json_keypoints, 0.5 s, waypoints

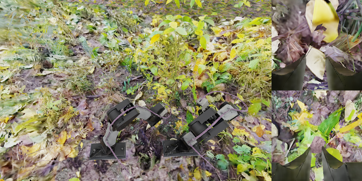R 164 -363 446, 47 43 -77, 67 -74 0, 17. L 186 -65 312, 18 -29 -94, -83 -55 1, 32. Camera -177 37 1361, 53 0 -85, -4 -100 -3
{"right": {"points": [106.8, -414.9, 538.0, 151.4, -349.3, 446.1, 176.0, -376.4, 446.0]}, "left": {"points": [164.5, -30.5, 425.0, 164.7, -79.7, 312.5, 208.1, -50.8, 312.0]}}

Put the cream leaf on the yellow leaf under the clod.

{"right": {"points": [106.7, -415.0, 538.0, 151.9, -349.9, 446.1, 175.5, -375.9, 446.0]}, "left": {"points": [170.6, -54.8, 430.0, 166.3, -108.9, 320.3, 209.3, -86.5, 318.2]}}
